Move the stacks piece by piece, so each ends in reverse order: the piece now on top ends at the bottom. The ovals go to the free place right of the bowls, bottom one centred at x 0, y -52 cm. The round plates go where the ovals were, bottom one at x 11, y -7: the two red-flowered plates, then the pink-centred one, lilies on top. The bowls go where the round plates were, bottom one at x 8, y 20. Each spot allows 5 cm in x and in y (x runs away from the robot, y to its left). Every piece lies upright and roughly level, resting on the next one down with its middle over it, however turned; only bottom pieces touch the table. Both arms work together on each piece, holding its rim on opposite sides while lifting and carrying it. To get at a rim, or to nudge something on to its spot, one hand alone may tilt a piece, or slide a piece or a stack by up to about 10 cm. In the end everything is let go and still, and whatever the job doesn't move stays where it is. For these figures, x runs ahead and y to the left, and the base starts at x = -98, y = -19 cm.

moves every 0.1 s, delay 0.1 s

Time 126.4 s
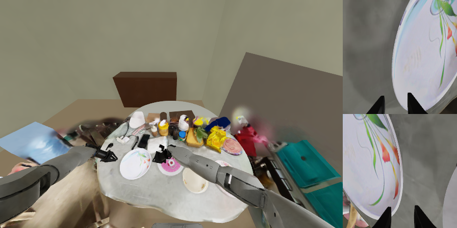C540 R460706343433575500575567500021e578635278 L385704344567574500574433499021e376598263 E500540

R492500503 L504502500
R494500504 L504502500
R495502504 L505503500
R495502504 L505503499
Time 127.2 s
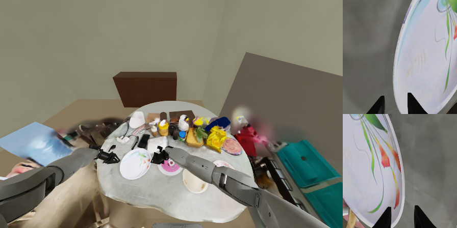C540 R457709342433574499574567500021e574635278 L387708344567574499574433499021e378600263 E500540

R500496505 L499497500
R501496505 L499496500
R501496505 L500496500
R501497504 L500497500
R500497503 L500497501
R500497502 L500498501
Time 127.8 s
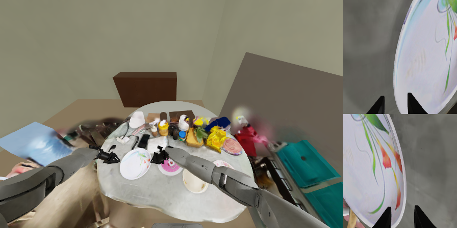C540 R456708342433574500574567500021e573635278 L387708344567574499574433499021e378600263 E500540

R500498501 L500498500
L500498500
L499498500
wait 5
R499500500 L501500500
R498502500 L503502500
R497504500 L504504500
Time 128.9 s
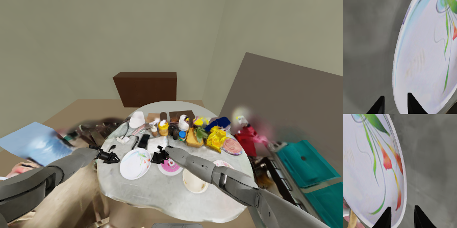C540 R457709343433574500574567500021e573635278 L387708344567574500574433499021e378601263 E500540

R494504499 L506505500
R492504498 L507506500
R492505498 L507506500
R492505498 L506506500
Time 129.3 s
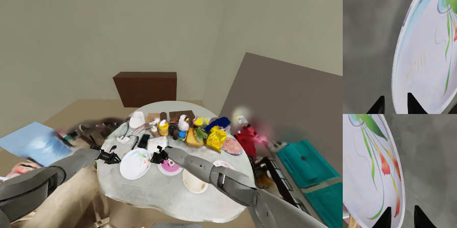C540 R455711344432574500574568500021e571635278 L390710344567574499574433500021e379602264 E500540

R493505498 L506506500
R493505498 L506506500
R493505499 L506506500
R492504499 L507505499
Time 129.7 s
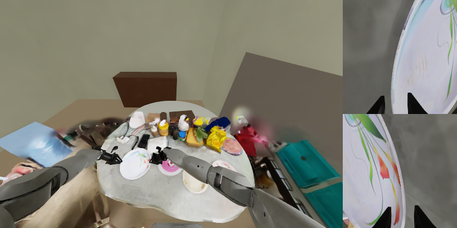C540 R453713344432574500574568500021e567635278 L392712344567574499574433500021e380603264 E500540

R491502498 L508503499
R493499498500499499479 L505501499500500500479
R496499498500499499479 L503499499500500500479
R498498499500500500491 L501499500500500500492
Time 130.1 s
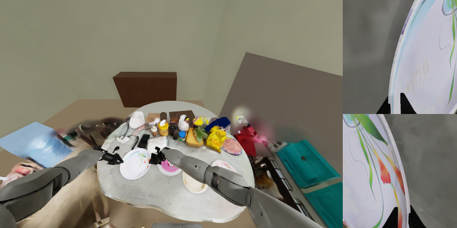C540 R451714344433575500575567500005e565635278 L393714344567574500574433499004e380604264 E500540

R498498499 L502498500
R498498499 L501499500
hold
R498493499 L501494500
R499489499 L500489500
R500485500 L502484500
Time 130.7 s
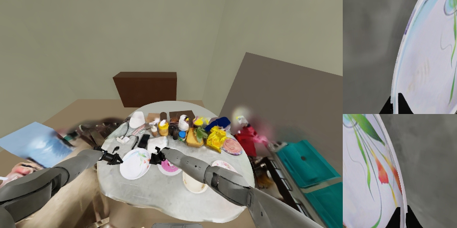C540 R451713343434575500575566500005e566635278 L393712343567575499575433500004e379603263 E500540

R500482501 L502483500
R500487502 L501488502
R501493503 L501494502
R501497502 L502498501
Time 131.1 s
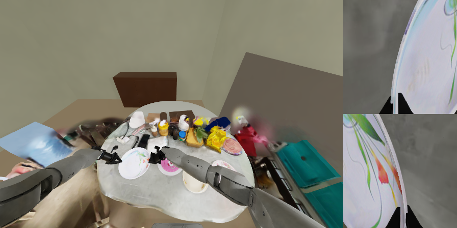C540 R450710343433575500575567500005e568635279 L393709343567574500574433500004e376600261 E500540

R501498501 L502498501
R501498501 L502498501
R501498501 L501498501
R500498501
R500498501
hold
R502490500500500501496 L501490500500500499496
R503481500500500502496 L501482500500500498496
R511475501500499503496 L511477501
R522476502 L518476502500500498496
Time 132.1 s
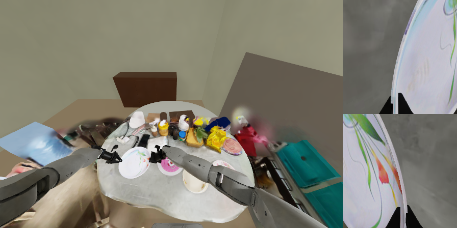C540 R452704343433574500574567500004e572634279 L395704343568574499574432500004e374598260 E500540

R531484502 L528483502
R537492502e531502490 L534492502
R540499501e529503488 L538497502e499495502
R538501499 L537500500e500495504
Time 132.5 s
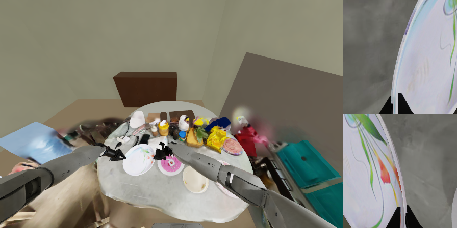C540 R465698347432573501573568501004e583634277 L408698346569572501572431500004e372595258 E500540

R537504497 L535500500
R539503501 L536497505
R539500502 L538498504
R540501501 L539499503
